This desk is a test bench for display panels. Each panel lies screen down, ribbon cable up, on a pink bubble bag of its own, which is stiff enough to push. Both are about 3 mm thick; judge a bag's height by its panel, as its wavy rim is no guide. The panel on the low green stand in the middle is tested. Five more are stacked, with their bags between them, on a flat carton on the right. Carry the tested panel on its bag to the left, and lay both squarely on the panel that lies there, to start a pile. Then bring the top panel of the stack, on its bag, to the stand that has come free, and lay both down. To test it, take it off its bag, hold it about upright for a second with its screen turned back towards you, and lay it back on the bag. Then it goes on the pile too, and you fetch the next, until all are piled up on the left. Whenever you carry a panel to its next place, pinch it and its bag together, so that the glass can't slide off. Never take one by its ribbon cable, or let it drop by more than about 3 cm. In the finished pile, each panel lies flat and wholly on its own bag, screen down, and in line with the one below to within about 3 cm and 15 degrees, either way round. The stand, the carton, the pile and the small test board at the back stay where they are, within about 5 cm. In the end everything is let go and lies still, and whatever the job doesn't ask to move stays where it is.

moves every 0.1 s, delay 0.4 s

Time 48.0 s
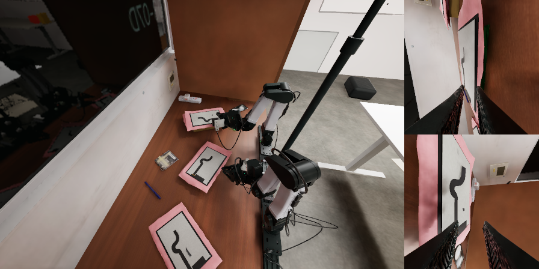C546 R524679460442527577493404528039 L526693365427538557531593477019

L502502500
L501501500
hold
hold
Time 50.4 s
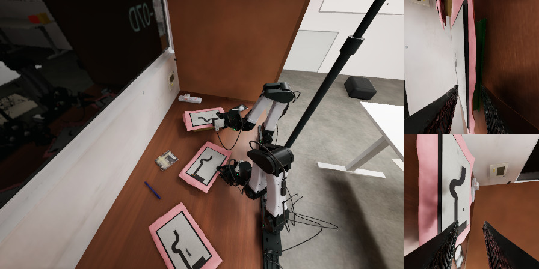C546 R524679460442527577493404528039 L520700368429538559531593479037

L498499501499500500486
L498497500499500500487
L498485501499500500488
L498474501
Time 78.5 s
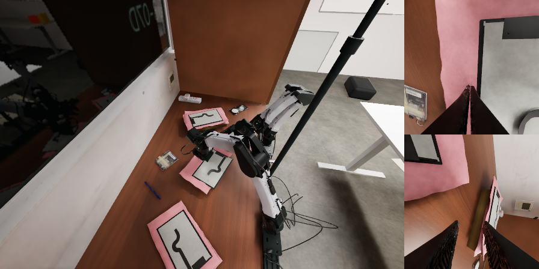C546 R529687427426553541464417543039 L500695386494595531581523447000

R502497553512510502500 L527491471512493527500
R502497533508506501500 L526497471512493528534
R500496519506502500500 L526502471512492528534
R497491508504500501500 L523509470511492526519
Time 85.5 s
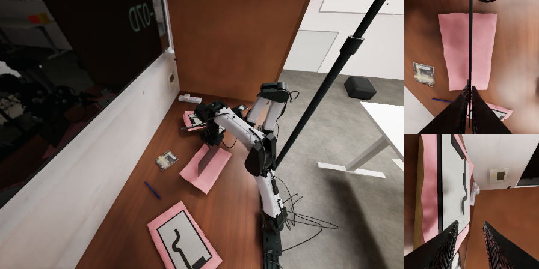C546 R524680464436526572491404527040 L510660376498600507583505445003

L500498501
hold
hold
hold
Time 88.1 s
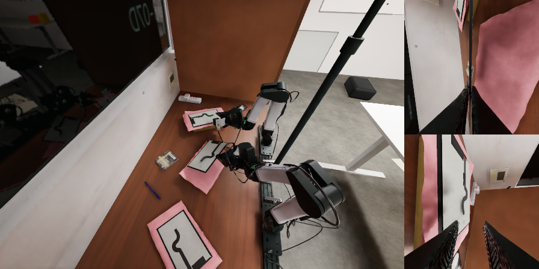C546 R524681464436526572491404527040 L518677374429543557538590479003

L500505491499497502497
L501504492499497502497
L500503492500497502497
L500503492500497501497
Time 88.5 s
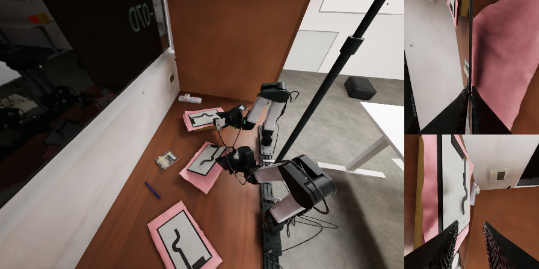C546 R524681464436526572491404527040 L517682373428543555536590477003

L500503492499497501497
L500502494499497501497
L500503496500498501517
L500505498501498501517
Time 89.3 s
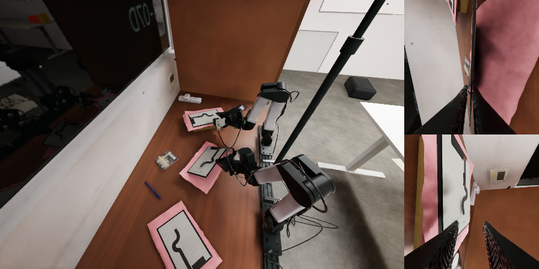C546 R524681464436526572491404527040 L517683371426541553535591478007

L507532493497500498500
L507532493497500497500
L505523495498500497500
L505516495498500497500
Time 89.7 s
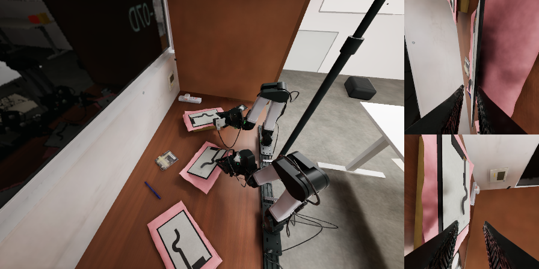C546 R524681464436526572491404527040 L518686371425538553533592480019

L508508494
L512505492
L514503491501500499500
L513498491502501500500
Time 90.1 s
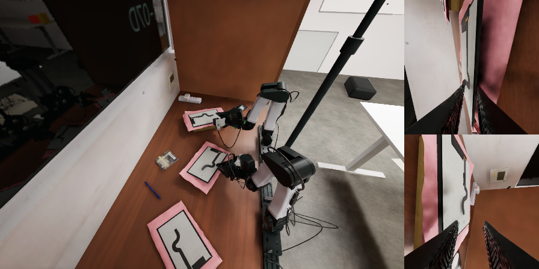C546 R524681464436526572491404527040 L519693370425540553533592478019

L513495490502502500500
L514494490502503501500
L511494493503503501500
L508498495
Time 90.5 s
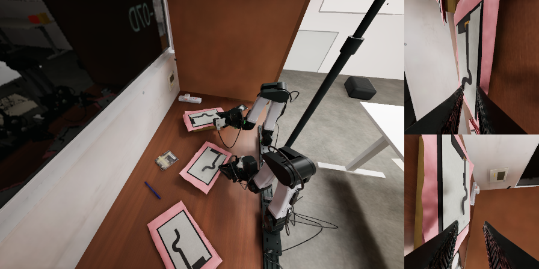C546 R524681464436526572491404527040 L523695368426541553533591477019

L505500496
L503500498
L502500499
L502501499
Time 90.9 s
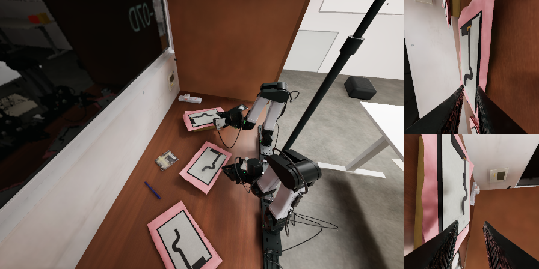C546 R524681464436526572491404527040 L527693365426538556531593479019

L502501499
L502501499
hold
hold
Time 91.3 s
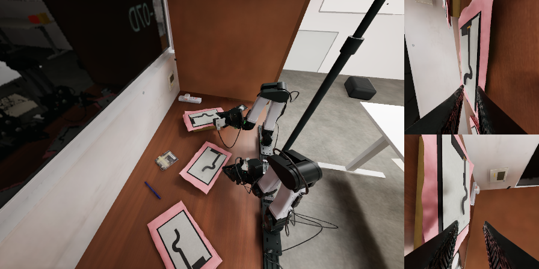C546 R524681464436526572491404527040 L527693365426537556531593479019

hold
hold
L501504500500501499518
L501508500500501499518
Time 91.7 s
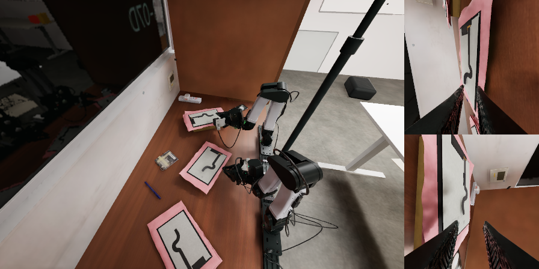C546 R524681464436526572491404527040 L527693365426537556531593479019

L501518500499502499508
L501530499497502499500
L499530498496501499500
L497523498495501499500
L490513504497501499500
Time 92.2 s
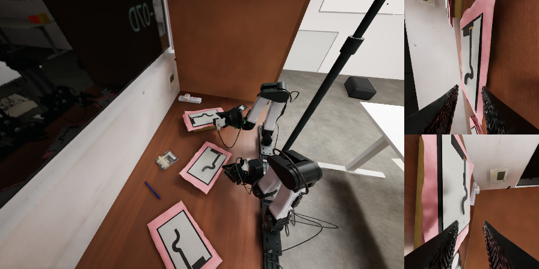C546 R524681464436526572491404527040 L527692365426536557530593481037

L483507510
L479504515
L479504518
L485506513
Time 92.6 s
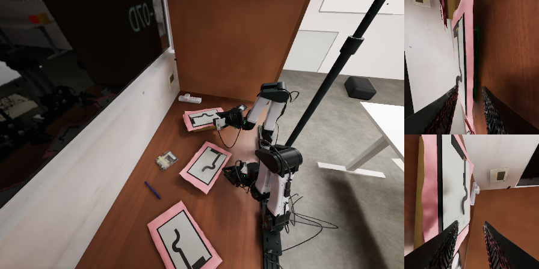C546 R524681464436526572491404527040 L528700365428538558531593478037

L490506510
L494506506
L495506504
L495505503
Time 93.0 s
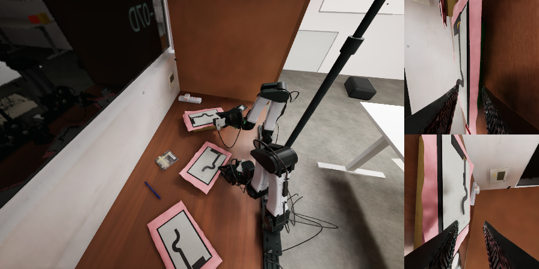C546 R524681464436526572491404527040 L522700368428537558531593479037

L495505503
L495505503498499500463
L496503502499499500463
L497499501499499501487
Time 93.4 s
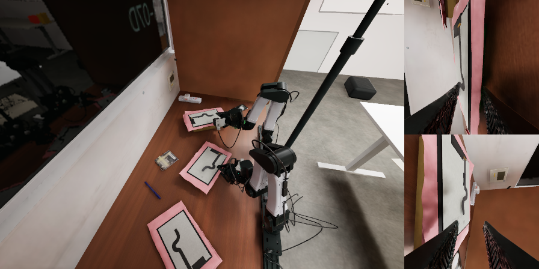C546 R524681464436526572491404527040 L521700370428537559531593479037

L498498500499500500487
L498486500499500500487
L498475500
L495462502
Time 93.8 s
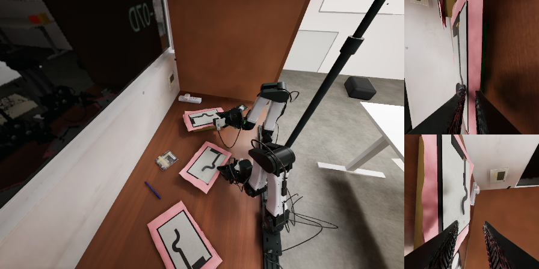C546 R524681464436526572491404527040 L521700370428538558531593479013

L494457503
L493456505502500502490
L494458506502500502491
L496461505503501503493
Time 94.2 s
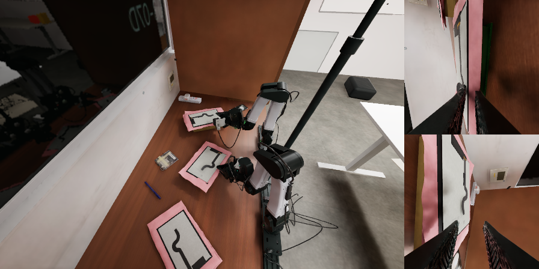C546 R524681464436526572491404527040 L520697371429540557533592476012

L496458505505501504493
L496463506505500504494
L495465508507500504494
L495470508507500504494
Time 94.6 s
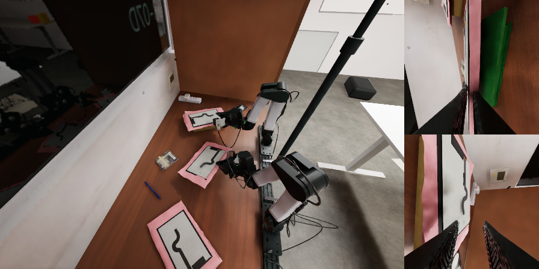C546 R524681464436526572491404527040 L518687371429543556534590474007

L496472507507499504494
L495473507507499504494
L495473508508499505494
L495473508508499505494
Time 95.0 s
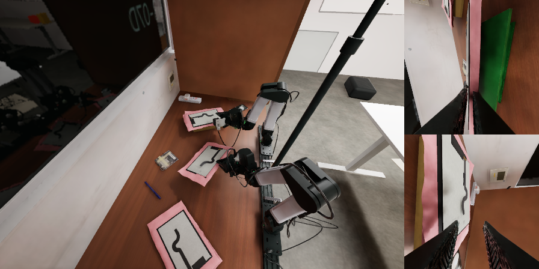C546 R524681464436526572491404527040 L519683370430545556534589471006

L495474507508499504494
L496476507507499504494
L497483505505499503494
L498493501
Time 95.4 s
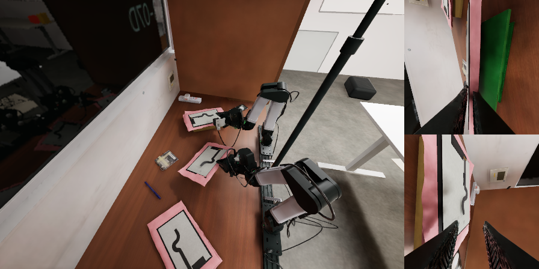C546 R524681464436526572491404527040 L519683370430545556534589471006

hold
hold
hold
hold
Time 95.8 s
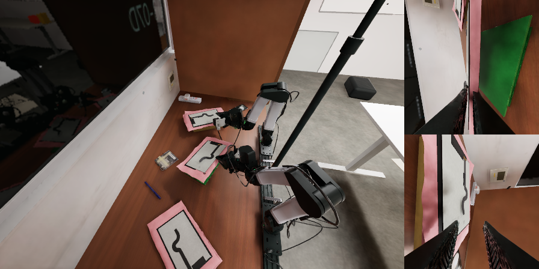C546 R524681464436526572491404527040 L517677373429539558532592477006

hold
hold
hold
L498500497500499500494
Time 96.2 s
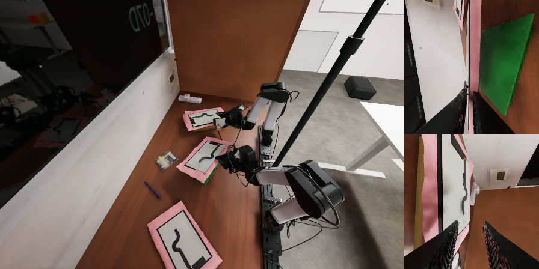C546 R524681464436526572491404527040 L517676372428539558531592477006

L494500494500497500494
L480498479501489500494
L465496464500480501494
L452495442501469501494
L446497427500463501494
R498500497 L449497415501458502494
R496499494 L455498409501457502494
R490502480 L466501406501457502494
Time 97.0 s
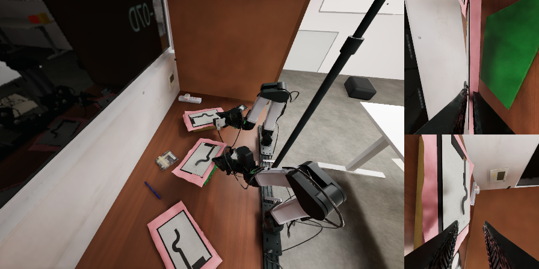C546 R524681464436526572491404527040 L510675366421537549532593482006

R484505468 L474504403501457501494
R484511465 L487508403501457501494
R487516471500505500500 L496511403501457501494
R493510484500506501500 L505521416501463501494
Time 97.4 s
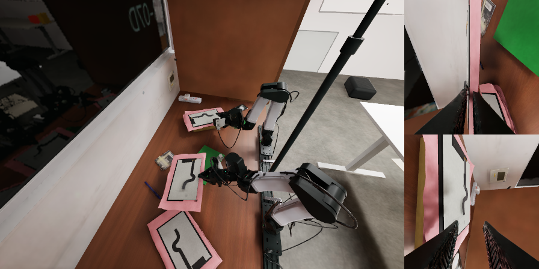C546 R523681462435526571491404527040 L492672339407534510534594498006

R497502495500506502500 L511532429500468499494
R498497501501506503500 L513548454499479496494
R496498501501504502500 L514557471498487494494
R495498500 L514554484497493493494
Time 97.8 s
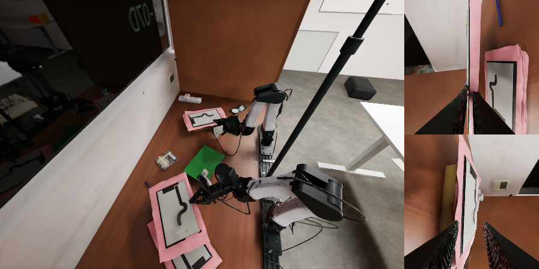C546 R519686450433529569487405527040 L485671309410530469526595515006

R495498500 L514549488497496492494
R494498499 L513535490497497493494
R494498499 L513526491497498493494
R496498499 L513519491497498494494
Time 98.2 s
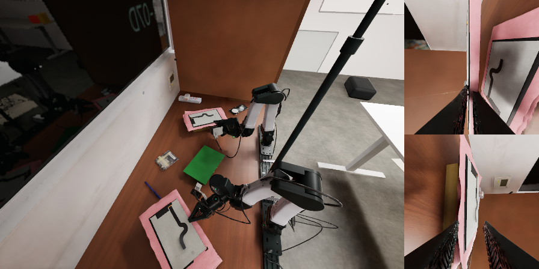C546 R519686449436528571489404527040 L485680296417527451518596522006

R498499500 L512518491498498494494
L513518491497498493494
L513518491497498493494
L510515493498498494494
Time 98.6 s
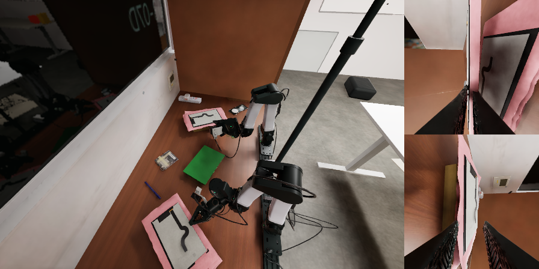C546 R519686449436527572490404527040 L485686296418528450520596522006

L506509495499498497494
L503504497
L502501499
hold
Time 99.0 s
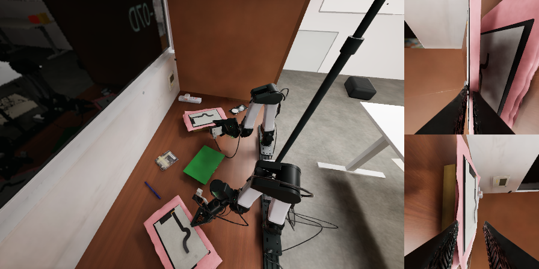C546 R518686449437527573490404527040 L487689294419530449522595521006

hold
hold
hold
hold
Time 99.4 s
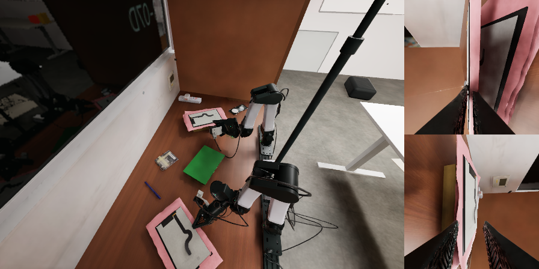C546 R518686449437527573490404527040 L488691293421531448524595520006

R500503499 L499502501500501500516
R500507500 L499505501500501500516
R500518500500499499500 L500510501499501499511
R501526500500498499500 L502515501499501497500
R503525501500498497500 L504518502499501497500
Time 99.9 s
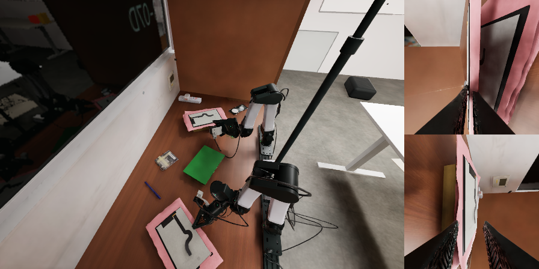C546 R518686449436527573491404527040 L488690293421531447523595521008

R504520501500498495500 L504519503499502498500
R502510504500498496500 L504518503
R501506507500498497500 L504517503499502497500
R499504511500498497500 L505511505499502497500
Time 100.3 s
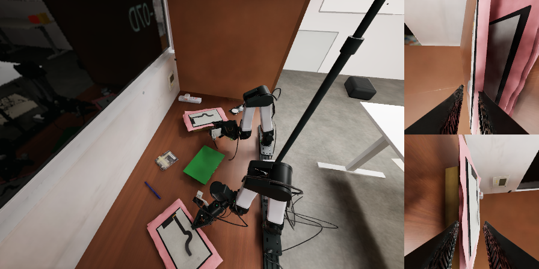C546 R517690449435524572494404527040 L488692293421530447522595521020

R498504513500498497500 L506508507500502497500
R497503510501498497500 L512505512
R498503506501497497500 L517503516
R499503503501497497500 L518498517
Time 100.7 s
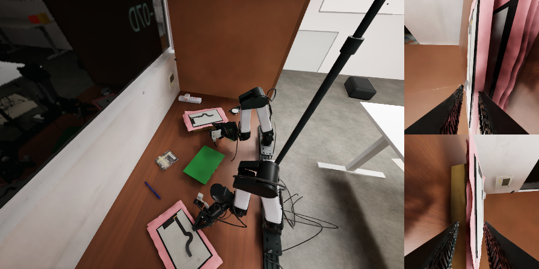C546 R517693450436525572493404527040 L489696293421529446521595521020

R500503502500498498500 L516493515502500503500
R500503502500498498500 L510487510502499504500
R501502502 L507484505502500502500
R501502502500498498460 L503481502503500502500
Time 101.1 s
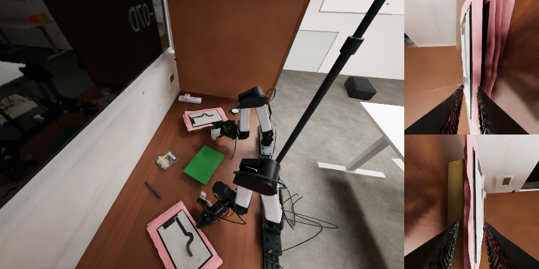C546 R517693453436526572493404527040 L493699296422532447526595518020

R501502501501499498460 L501481503503501502500
R501501500501499498486 L500489504
L499495505
L499500505
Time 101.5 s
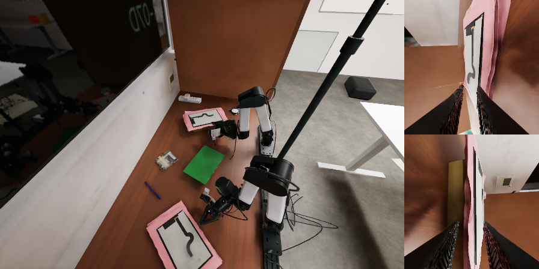C546 R516693453435526572492404527027 L496695298422530445524595518020

L499500505
R502500498 L499500505
R502500497 L499500505
R505499490 L499500505
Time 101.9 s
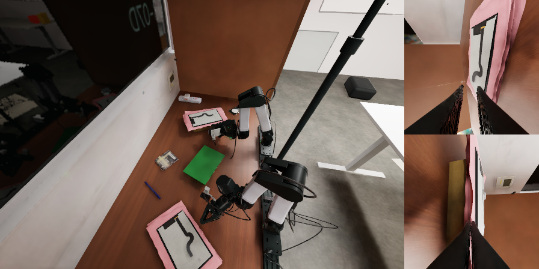C546 R516693454435526571491404527001 L497691298422529445522595520020

R507498484 L498500505
R509497479 L498500504
R510496478 L498500503
R509496484 L498500502
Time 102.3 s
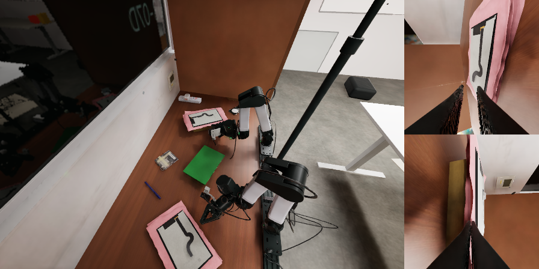C546 R516693454435526571490404527001 L497691298422530445523595519020

R508497490 L499500502
R506498495
R505498497
R505498498
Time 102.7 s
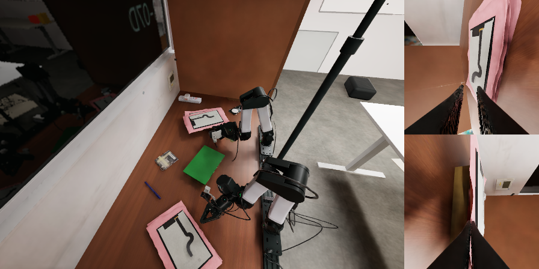C546 R517693449435527571489404526001 L497691299421530446523595520020

R505498498
R505498498
R504499499
R503501500499502501533
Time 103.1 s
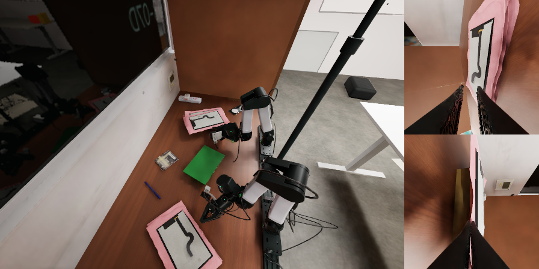C546 R518693447434527570489404526001 L497691299421531447524595520020

R502503501500501501533
R501503501500501501518
R500504501
R501506501
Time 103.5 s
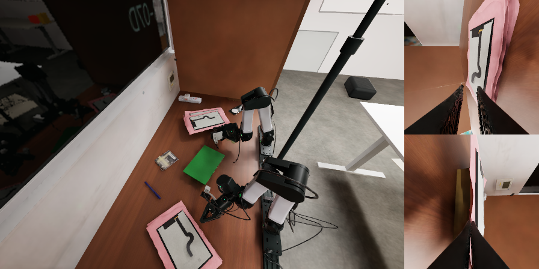C546 R519693446434527570489404527007 L497691299421531447524595520020

R500505500
R500505500
R500505500
R499503500
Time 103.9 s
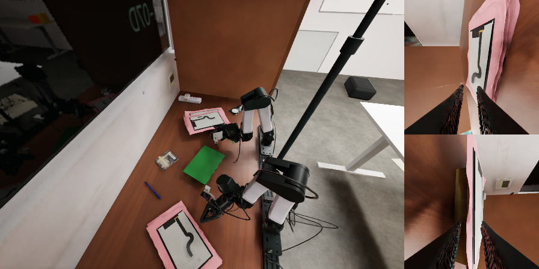C546 R519693446434526571490404527032 L497691299421531447523595520020

hold
hold
hold
hold
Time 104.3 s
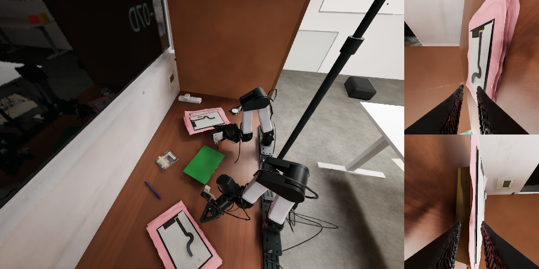C546 R520694446435527571489404527032 L497691299421531447523595520020

hold
hold
R498499500
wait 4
R499500503
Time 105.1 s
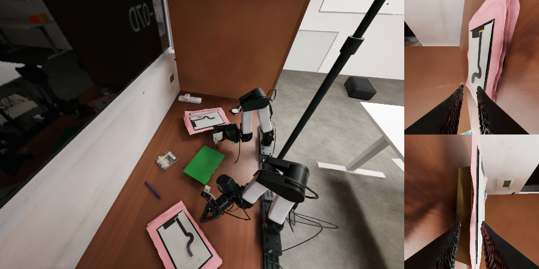C546 R519694446435527571490404527032 L497691299421531447523595520020

R499500505
R497500513
R494501519
R494501518
R494502511500496498500
R495502504500495498500
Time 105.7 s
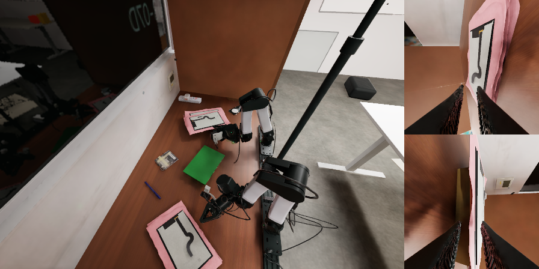C546 R519694446435526571491404527032 L497691299421531447523595520020

R496502501500496498500
R497502499501497498500
R498501500501497498500
R498501500501498498468
